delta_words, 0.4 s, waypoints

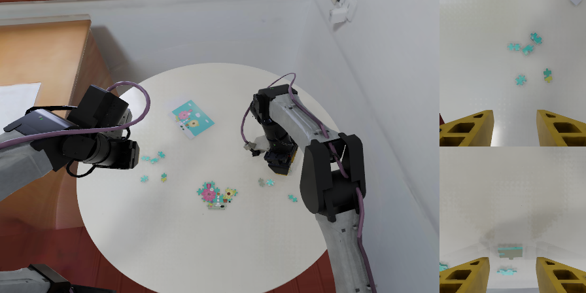R 197 683 404, 37 91 -18, 45 -1 89, 38. L -227 537 345, 2 89 46, 100 1 -7, 33. Camera 704, 0 82 57, 100 0 0

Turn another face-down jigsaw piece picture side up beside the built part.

R down 16 near 4 tipnear 2 ccw 1 open 1 L right 0 open 1
